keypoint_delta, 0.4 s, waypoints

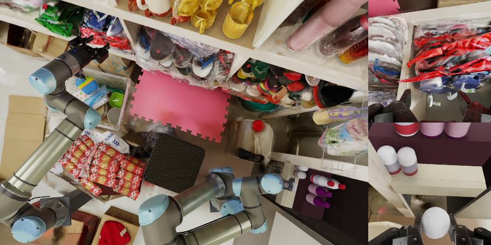R 513 1050 -223, 49 86 -15, -24 -3 -97, 39. L -318 844 395, 37 57 73, -89 0 45, 71. Camera 1202, 4 100 7, 100 -4 0

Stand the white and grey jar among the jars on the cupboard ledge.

R539483472496496464515499540 L500500500496500502504500498
